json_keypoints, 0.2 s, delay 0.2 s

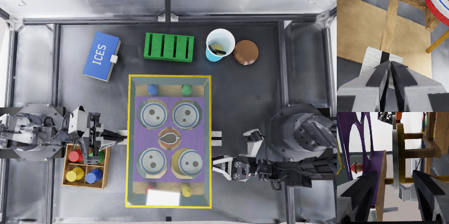R -93 -110 175, 11 99 -1, -2 0 -100, 39. L -21 151 135, -6 -89 -46, -92 -13 37, 0. Camera -2 -7 865, 9 1 -100, 0 -100 -1
{"right": {"points": [-105.8, -229.2, 176.0, -92.4, -109.7, 204.9, -93.6, -110.0, 145.8]}, "left": {"points": [-14.0, 257.6, 190.1, -30.6, 149.7, 139.2, -12.2, 152.2, 131.7]}}

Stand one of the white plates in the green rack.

{"right": {"points": [-103.2, -232.0, 176.4, -90.5, -112.4, 204.0, -91.0, -112.9, 146.3]}}
